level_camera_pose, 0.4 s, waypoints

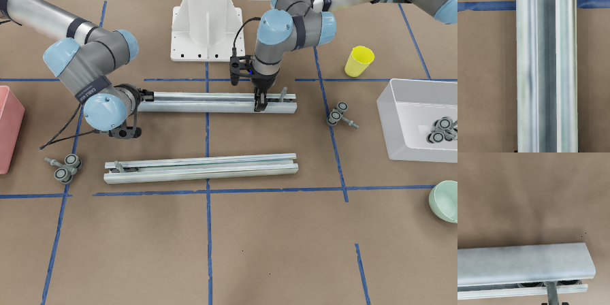R -242 743 542, -5 71 70, -100 -7 -1, 18. L 134 789 550, 0 100 0, -2 0 100, 54. Camera 814, 5 91 42, 100 -5 0
R440686385495571570400493499018 L534697387500600500498500600054

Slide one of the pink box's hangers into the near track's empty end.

R441686385495571570400494499000 L534697387500600500498500600014
